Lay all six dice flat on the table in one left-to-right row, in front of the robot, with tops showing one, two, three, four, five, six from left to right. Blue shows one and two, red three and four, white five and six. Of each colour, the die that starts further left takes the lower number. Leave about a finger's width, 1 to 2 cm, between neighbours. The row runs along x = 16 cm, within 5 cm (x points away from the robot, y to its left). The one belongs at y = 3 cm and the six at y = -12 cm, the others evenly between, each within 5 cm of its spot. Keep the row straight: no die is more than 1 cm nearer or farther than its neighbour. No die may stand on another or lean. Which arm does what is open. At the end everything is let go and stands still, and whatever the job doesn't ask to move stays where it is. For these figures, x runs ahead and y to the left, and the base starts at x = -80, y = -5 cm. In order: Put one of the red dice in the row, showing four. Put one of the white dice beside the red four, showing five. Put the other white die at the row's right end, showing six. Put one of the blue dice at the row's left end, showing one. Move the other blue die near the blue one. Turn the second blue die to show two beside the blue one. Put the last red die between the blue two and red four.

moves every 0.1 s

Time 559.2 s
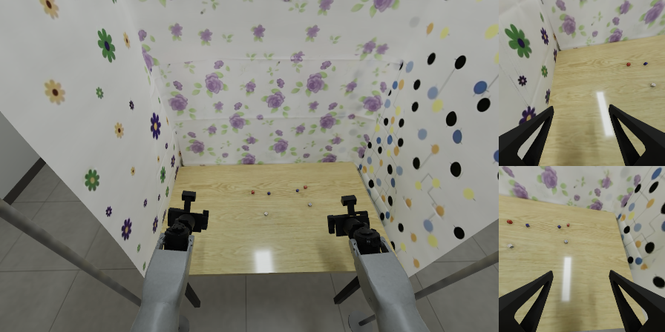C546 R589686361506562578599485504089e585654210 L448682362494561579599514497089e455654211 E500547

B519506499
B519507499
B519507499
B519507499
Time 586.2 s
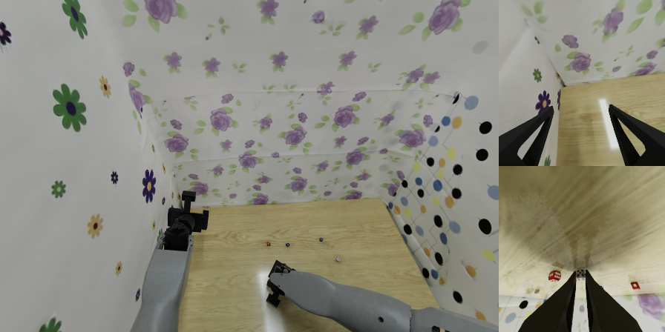C546 R539733326524590536417500555014e611640254 L448683366494561579599514497089e454656214 E500547

hold
R500497500500500500505
R500493500
R500488500
R500484500
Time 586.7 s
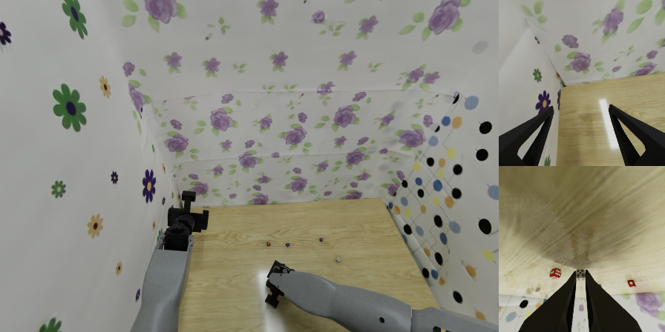C546 R538731324523591535416500555014e611640254 L448683366494561579599514497089e454656214 E500547

R504483501497503502500
R505483502493506505500
R507488503491509508500
R509495502489510509500
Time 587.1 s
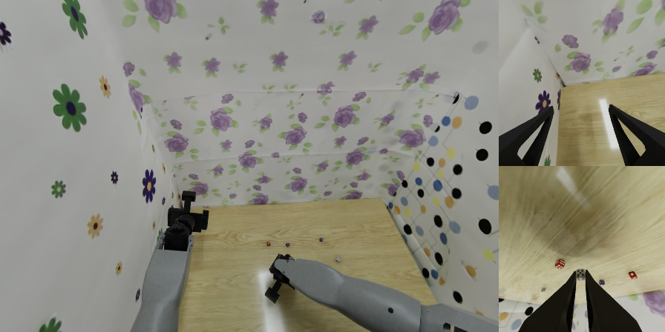C546 R538725325518596523422500563014e614639254 L448683366494561579599514497089e454656214 E500547

R510500499488510509500
R511502496488510510500
R511502495489510511500
R512502496489510511500
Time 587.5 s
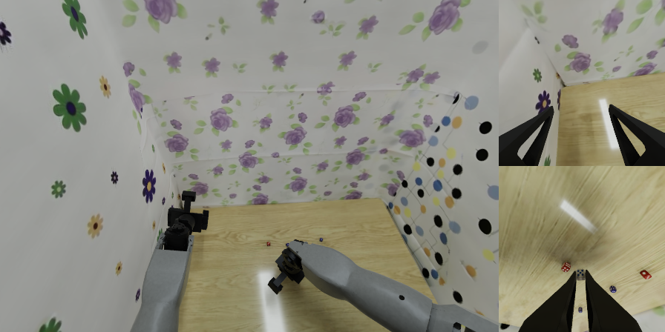C546 R541725324504600504432500573014e616638252 L448683366494561579599514497089e454656214 E500547

R513502498490510511500
R511501498490511511500
R511501497490511512500
R511502496491510512500
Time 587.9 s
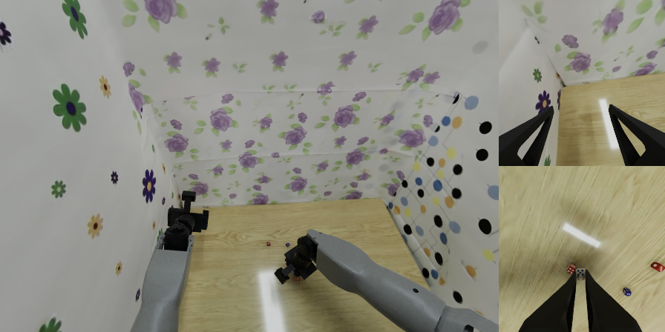C546 R544724323485598490444500583014e618639249 L448683366494561579599514497089e454656214 E500547

R511503496492510512500
R511503496492510513500
R511502496492511514500
R512502497493511514500
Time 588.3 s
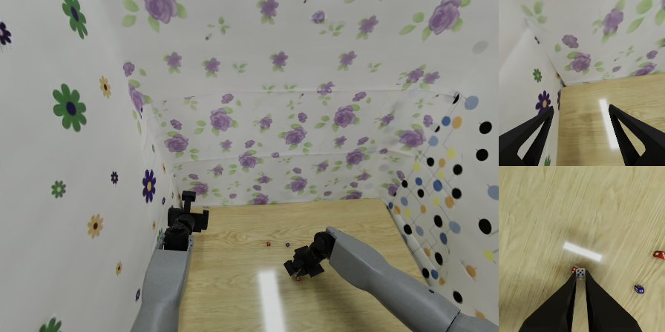C546 R546724323463591483458500591014e620639245 L448683366494561579599514497089e454656214 E500547

R512503496494510514500
R511503495494510514500
R510504495494510514500
R510504497495510514500
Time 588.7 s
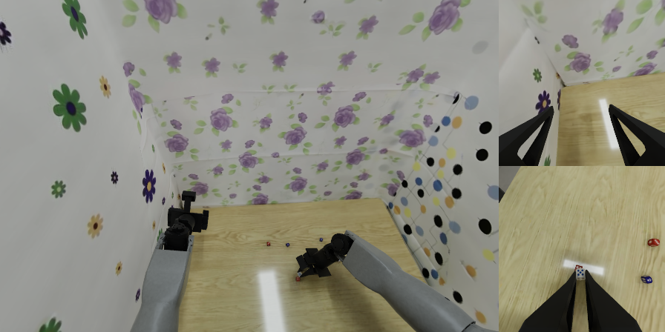C546 R549724322442579483471500596014e622640240 L448683366494561579599514497089e454656214 E500547

R510506497495511514500
R510507496496511515500
R509509496497510515500
R507510495497510515500
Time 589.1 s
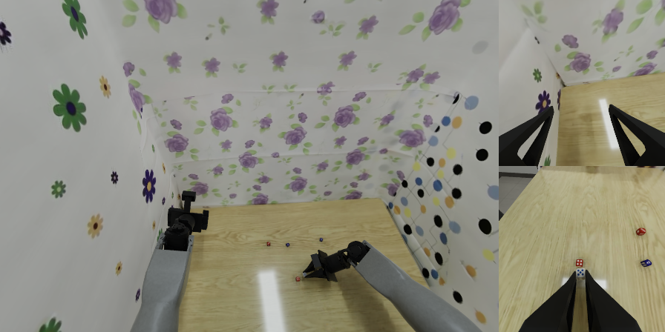C546 R554726322424564490487500599014e621642235 L448683366494561579599514497089e454656214 E500547

R504510496498508512500
R502510497499506509500
R500506499499503505500
R499504501
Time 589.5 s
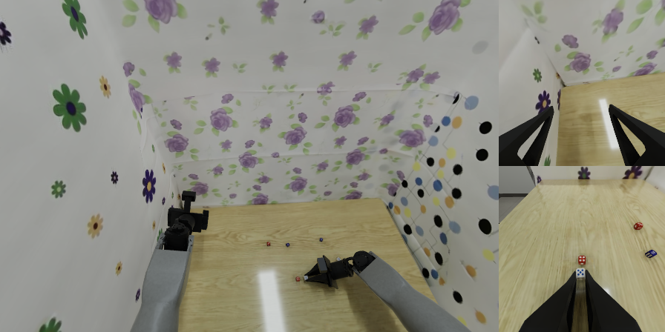C546 R555730321417555494494502600014e618644233 L448683366494561579599514497089e454656214 E500547

R500505501
R499502502
R500503502
R500504502
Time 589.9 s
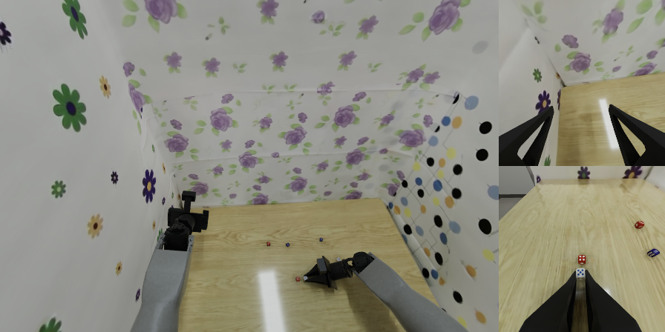C546 R555731321416554494494502600014e617644233 L448683366494561579599514497089e454656214 E500547

R500504502
R500503502
R500502501
hold
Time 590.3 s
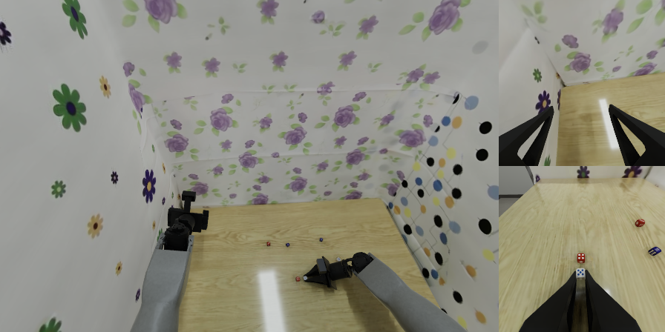C546 R555732321416554495494501600014e616644234 L448683366494561579599514497089e454656214 E500547

hold
hold
R500500501501500500523
R500500501501500500523
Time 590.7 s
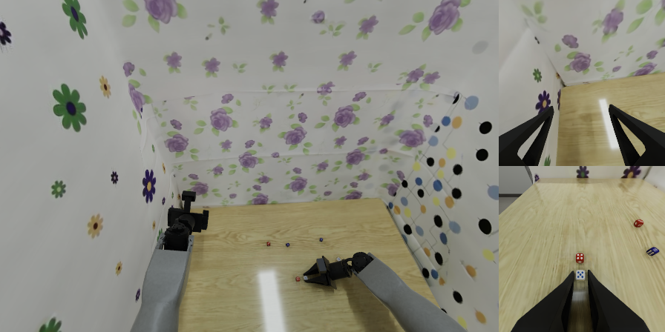C546 R555732322416554495495500600028e616644234 L448683366494561579599514497089e454656214 E500547

R500500499500500500514
hold
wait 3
R502495500
R503492499
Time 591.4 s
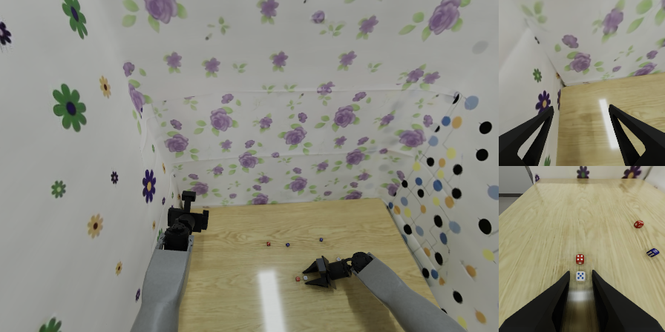C546 R554731322416554495494500600035e617644234 L448683366494561579599514497089e454656214 E500547

R502488499
R505485500
R510484503500503499500
R514485505500506498500
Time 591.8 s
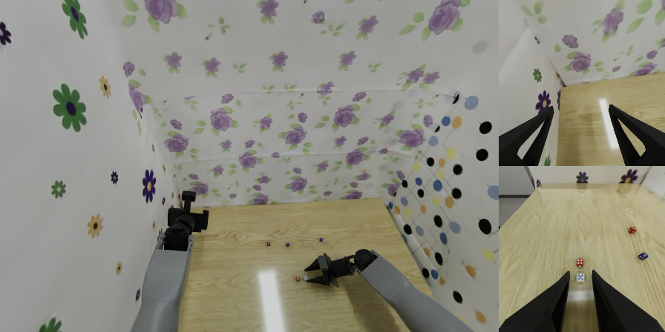C546 R556725322416555497496501600035e620643231 L448683366494561579599514497089e454656214 E500547

R523492509500510497500
R528498511500512497500
R531502512499513497500
R531502511499513498500
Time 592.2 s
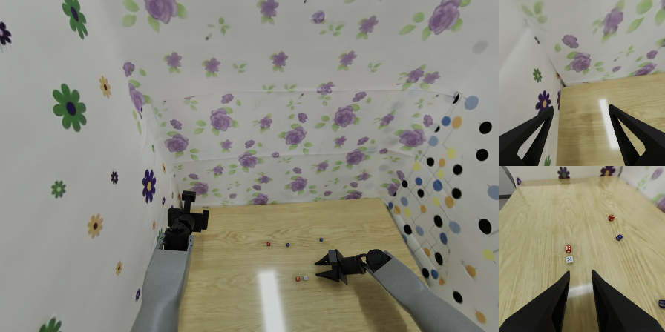C546 R566724328419558510513501599035e624641227 L448683366494561579599514497089e454656214 E500547

R528501511499513498500
R526501511499513497500
R523501509499513497500
R521500508499512498500
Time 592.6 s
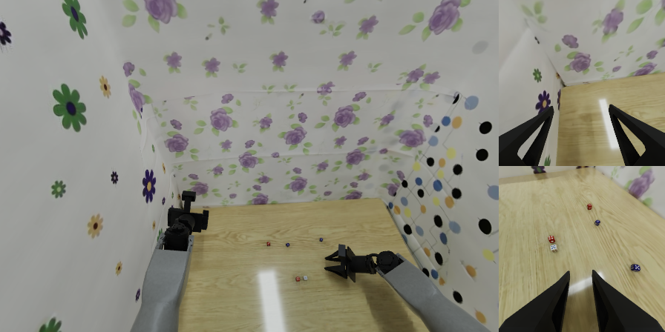C546 R576724333425561524531501595035e627640224 L448683366494561579599514497089e454656214 E500547

R519501506499512498500
R518501507499513497500
R515501505499513497500
R513500504499512498500
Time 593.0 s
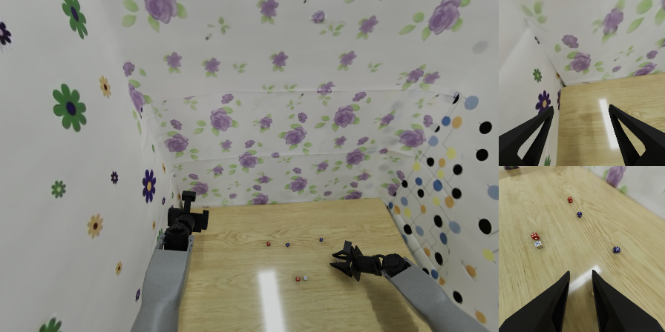C546 R583724337433564537548500588035e627640220 L448683366494561579599514497089e454656214 E500547

R511502504498512498500
R511503504498513498500
R508503503499513499500
R505503502499512499500
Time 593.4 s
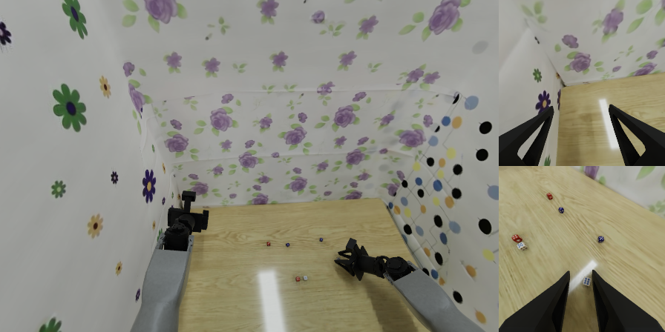C546 R589725339443567547563500577035e626641216 L448683366494561579599514497089e454656214 E500547

R502504499498507499500
R501503500498507500500
R505502503499511499500
R504500504500508499500
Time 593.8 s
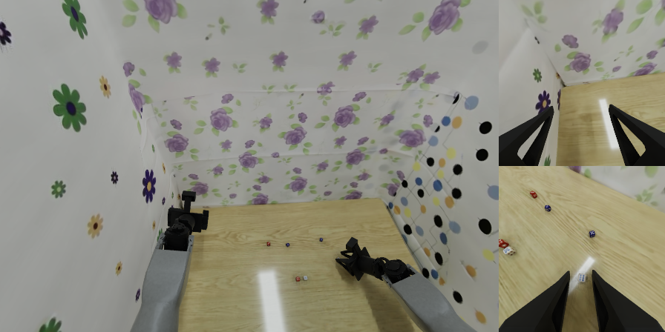C546 R591726340450569553572500569035e624643213 L448683366494561579599514497089e454656214 E500547

R499503499498507500500
R502504500498511499500
R502504501499511499500
R499504499499507500500
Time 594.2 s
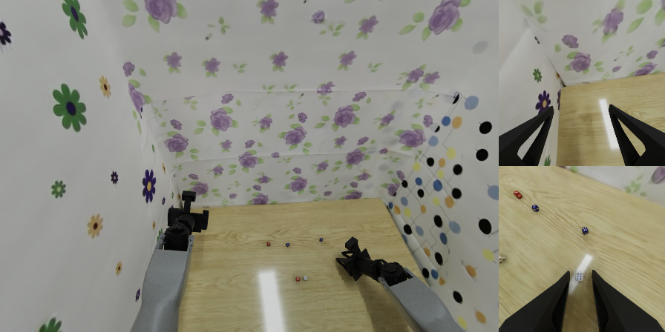C546 R592727341458571557580500560035e620644210 L448683366494561579599514497089e454656214 E500547

R500503499499504500500
hold
R501499501
R501499501
R502499501
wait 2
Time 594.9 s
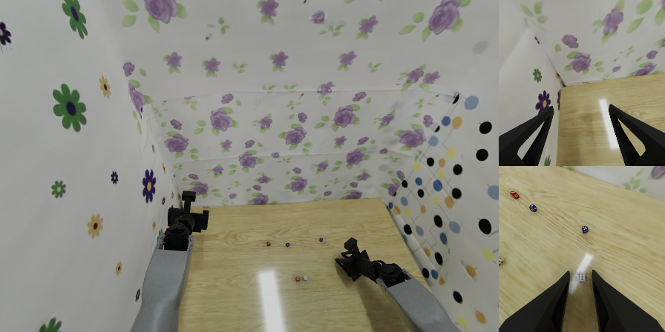C546 R591728341459571558582500557035e619645210 L448683366494561579599514497089e454656214 E500547

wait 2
R499503500
R499506501
R498506501
R499507501
R498506502
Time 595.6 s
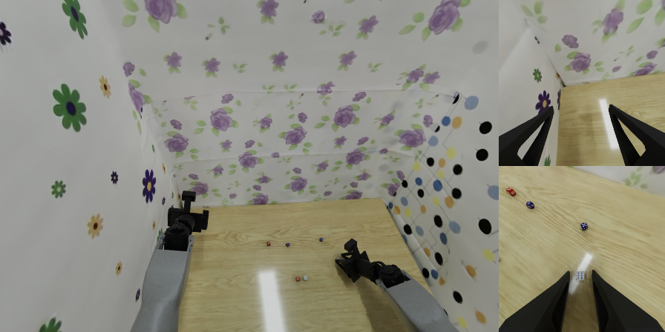C546 R592730340460571558582501557035e618645210 L448683366494561579599514497089e454656214 E500547

R498508502
R498505501
R498503501
R499503501
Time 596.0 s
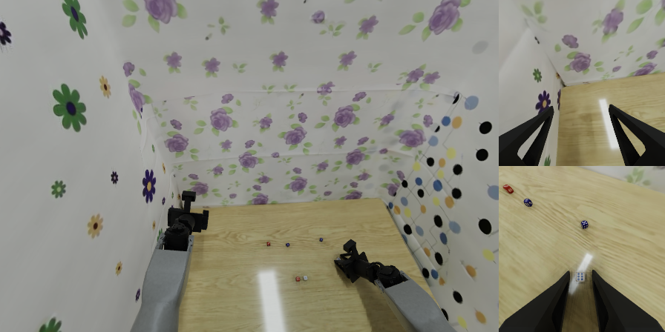C546 R592732341460571558582501557035e617646211 L448683366494561579599514497089e454656214 E500547

R499502501
hold
hold
hold
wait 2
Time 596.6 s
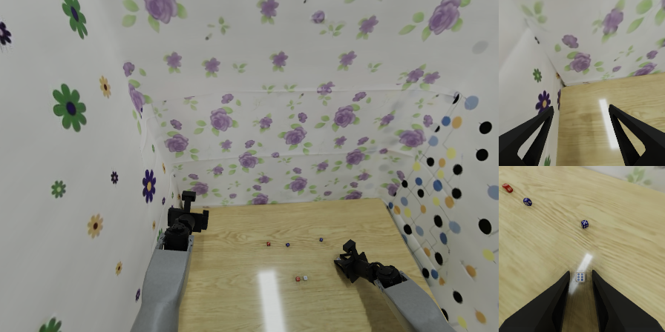C546 R591732341460571558582501557035e617646211 L448683366494561579599514497089e454656214 E500547

hold
hold
hold
R500500500500500500474
R500500500500500500474
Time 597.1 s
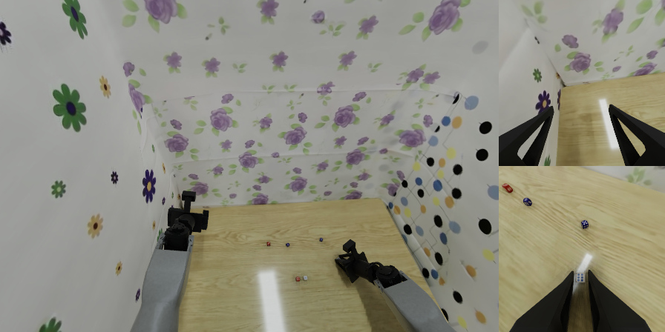C546 R591732341460571558582500557018e617646211 L448683366494561579599514497089e454656214 E500547

R500500500500500500487
hold
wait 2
R500497500
R500493500
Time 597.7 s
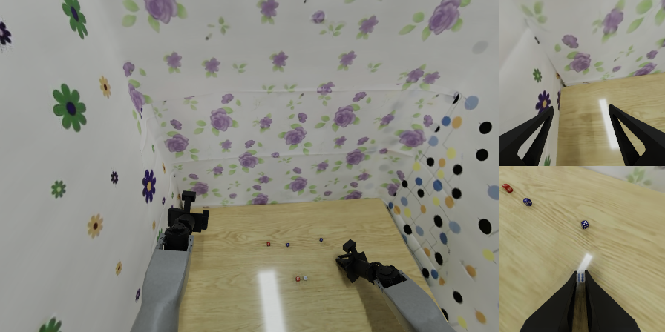C546 R591732341460571558582500557013e617646211 L448683366494561579599514497089e454656214 E500547

R501488500
R500484499
R498484495500496500506
R493485493499491500500
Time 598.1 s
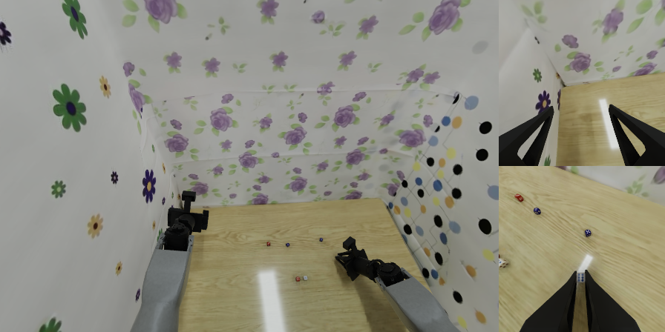C546 R589726340457571556580501560013e619645210 L448683366494561579599514497089e454656214 E500547

R486491489499486500500
R480496487500484500500
R477498486501483500500
R475497486501483499500
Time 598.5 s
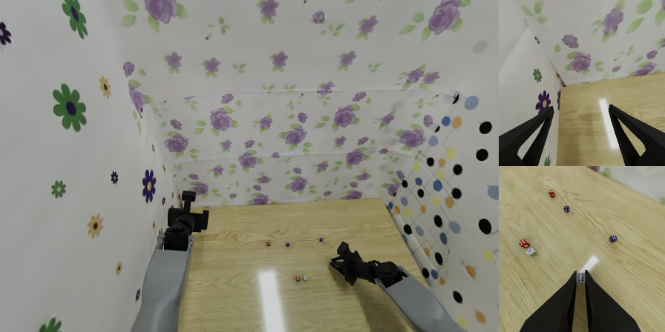C546 R580725334445571544564501577013e624643211 L448683366494561579599514497089e454656214 E500547

R476497487500483499500
R479496489500483500500
R483496491501483500500
R486497493501483500500
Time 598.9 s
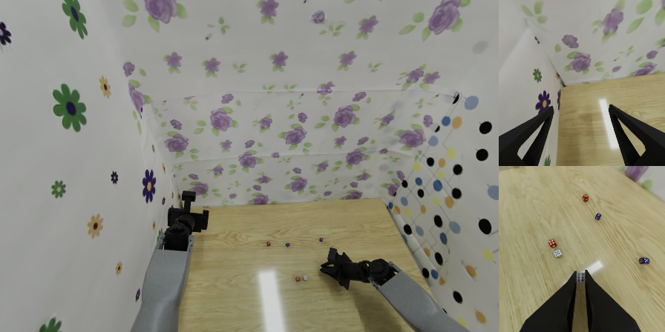C546 R569725328435570529542501591013e626641215 L448683366494561579599514497089e454656214 E500547

R488499493500483499500
R489500494500484499500
R489500496501484500500
R491502496501483500500
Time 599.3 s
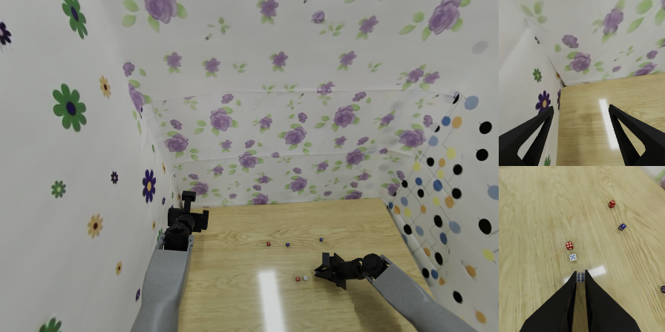C546 R564726324430570512518501598013e627640222 L448683366494561579599514497089e454656214 E500547

R493504497500483499500
R494504499500484500500
R496505502501487500500
R496506503501491500500
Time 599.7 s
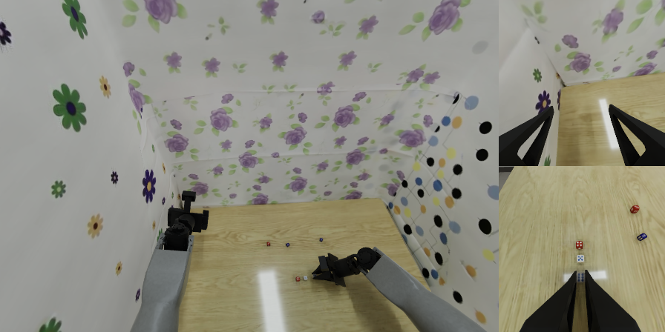C546 R562728322429571498497500600013e626640230 L448683366494561579599514497089e454656214 E500547

R497504501500495500500
R499503501
R500505500
R501508498
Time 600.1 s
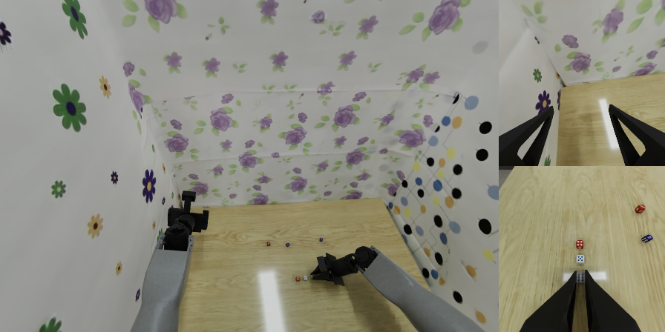C546 R562730322430571495494501600013e624641232 L448683366494561579599514497089e454656214 E500547

R499507499
R499505500
R500503501
hold
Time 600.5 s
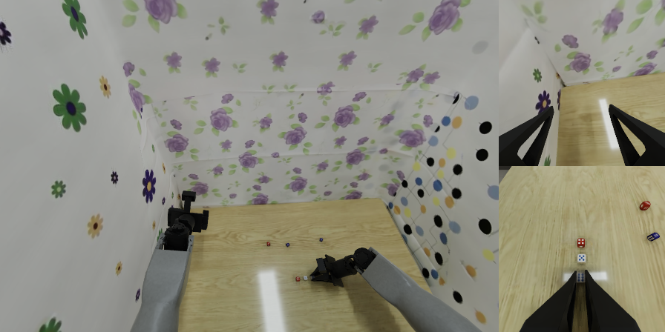C546 R561732322430571495494501600013e623641232 L448683366494561579599514497089e454656214 E500547

hold
hold
hold
R499500500500500500523
R500500500500500500523
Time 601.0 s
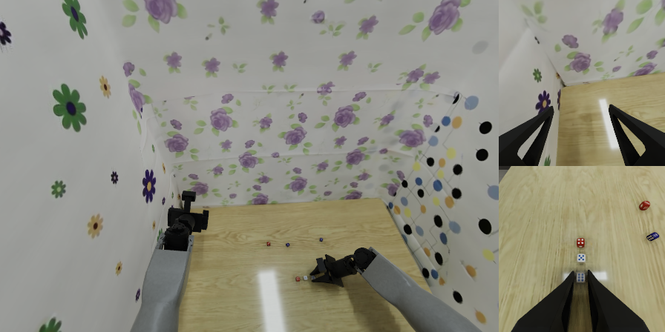C546 R561732322430571495494501600028e623641232 L448683366494561579599514497089e454656214 E500547

R500500500500500500514
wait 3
R501496500
R503492499
R503487499
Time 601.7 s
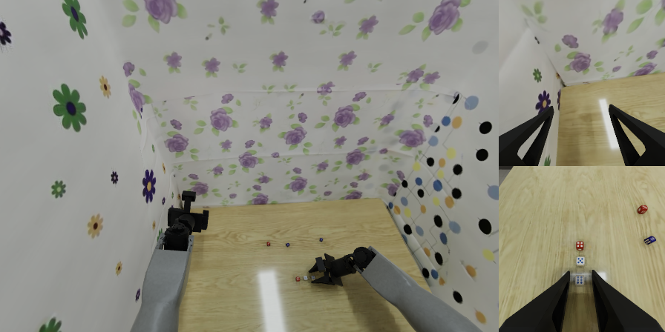C546 R560730322429571495493500600035e624641232 L448683366494561579599514497089e454656214 E500547

R504485499
R501486503499504499500
R497487508499507498500
R490493515500511498500
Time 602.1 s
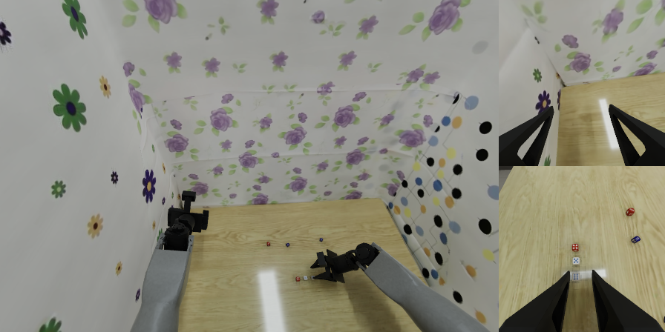C546 R561725326431573500501501600035e625640231 L448683366494561579599514497089e454656214 E500547

R485497520500513498500
R481500523499514498500
R479499525499513498500
R480499524499513497500
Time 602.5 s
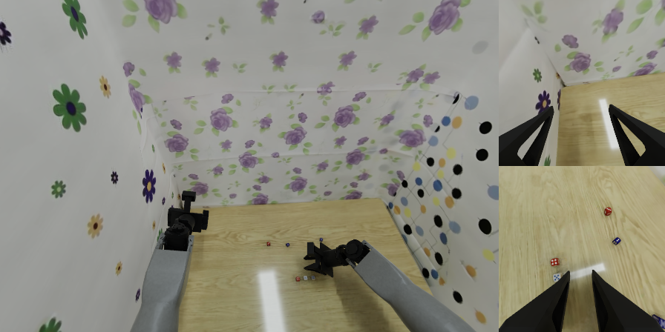C546 R554726334436575512520501598035e619643231 L448683366494561579599514497089e454656214 E500547

R482498525500514497500
R486498523500514498500
R486498519499513498500
R487499516498513498500
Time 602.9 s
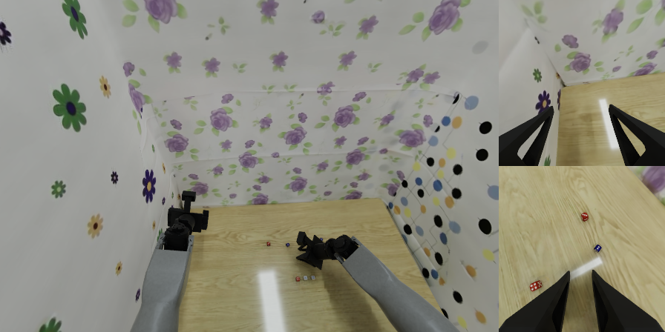C546 R550726343442578523538501593035e613646232 L448683366494561579599514497089e454656214 E500547

R487499515498513498500
R488498515498514498500
R489499513498514498500
R489500510498513498500
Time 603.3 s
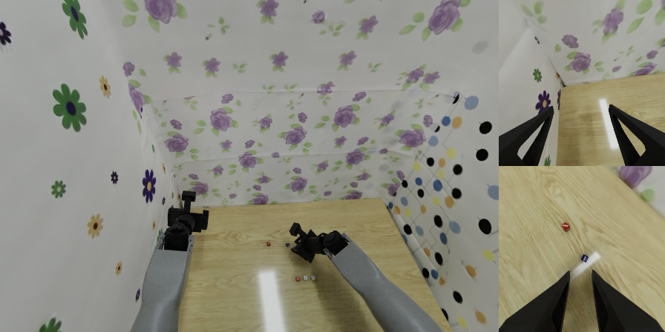C546 R546725351452581533557500582035e603649233 L448683366494561579599514497089e454656214 E500547

R490503507498513498500
R491504506497514498500
R491504505497514499500
R493502502498507500500
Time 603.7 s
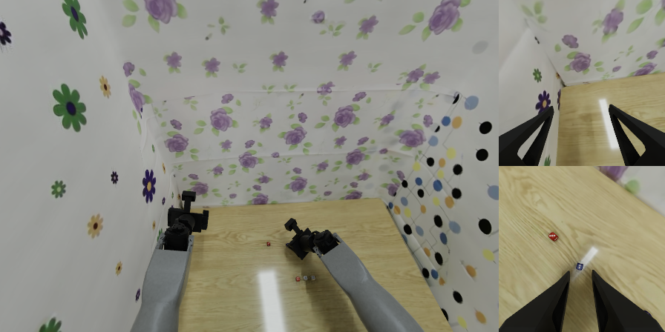C546 R545726354461584539571500571035e595652232 L448683366494561579599514497089e454656214 E500547

R493503500498507500500
R499504503498511498500
R500504502498509499500
R492503499497508501500
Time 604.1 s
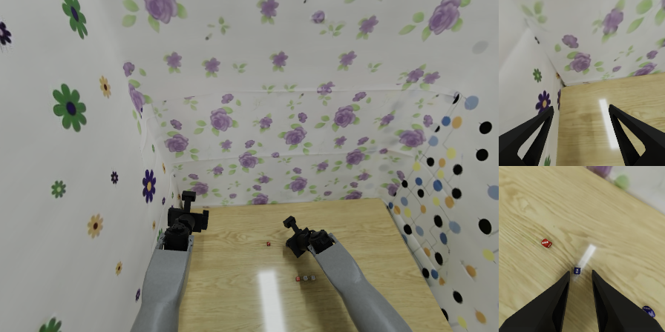C546 R544726356468585542579499562035e589653231 L448683366494561579599514497089e454656214 E500547

R495505500497512500500
R496506501497512499500
R490505499497508500500
R493503498498503501500
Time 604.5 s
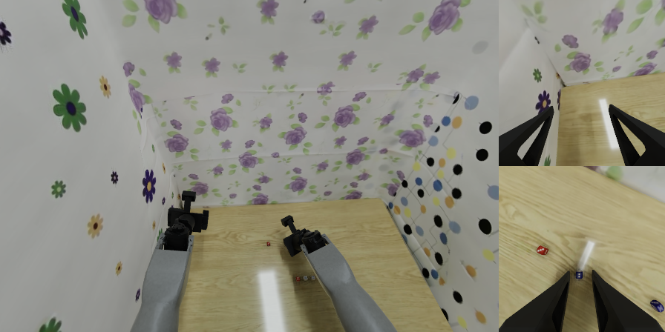C546 R541728357475587544587500550035e580654230 L448683366494561579599514497089e454656214 E500547

R497502498
R503502498
R505502499
R503501499
